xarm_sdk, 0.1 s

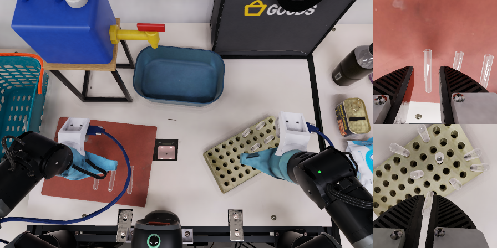R 203 -217 244, 24 2 -97, -10 -99 -5, 9. L 183 209 196, 2 0 -100, -3 -100 0, 29. Camera 112 -23 849, 28 0 -96, 0 -100 0
right.set_servo_cartesian([202.5, -216.7, 243.8, -177.3, -13.7, -6.1])
right.set_gripper_position(83)
left.set_servo_cartesian([182.9, 208.9, 195.6, 179.8, -1.3, -1.5])
left.set_gripper_position(252)

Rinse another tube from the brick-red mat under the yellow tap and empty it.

right.set_servo_cartesian([202.5, -216.8, 243.7, -177.3, -13.7, -6.1])
right.set_gripper_position(0)
left.set_servo_cartesian([182.2, 210.4, 193.9, 180.1, -1.0, -1.3])
left.set_gripper_position(259)
